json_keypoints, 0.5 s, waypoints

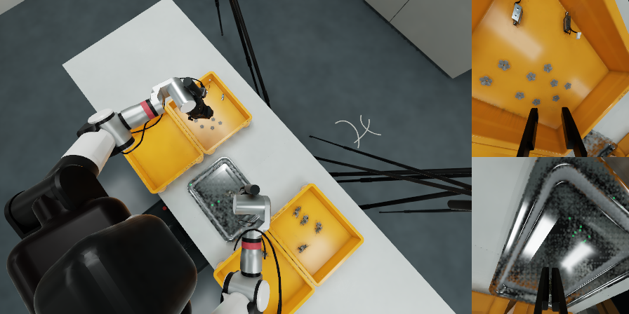R 304 -41 55, 0 0 -100, -86 -51 0, 3. L 422 369 92, 37 2 -93, 65 -72 24, 31. Camera 301 -21 1019, 12 14 -98, 78 -63 0
{"right": {"points": [303.8, -41.0, 175.2, 313.8, -35.3, 55.2, 293.9, -47.0, 55.2]}, "left": {"points": [377.1, 366.6, 203.0, 438.3, 350.5, 97.9, 405.2, 387.6, 85.4]}}

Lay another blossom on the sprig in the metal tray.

{"right": {"points": [303.5, -41.0, 175.1, 312.3, -36.1, 55.1, 295.1, -46.2, 55.1]}, "left": {"points": [345.0, 458.7, 158.3, 396.4, 448.7, 47.3, 376.0, 496.3, 45.7]}}
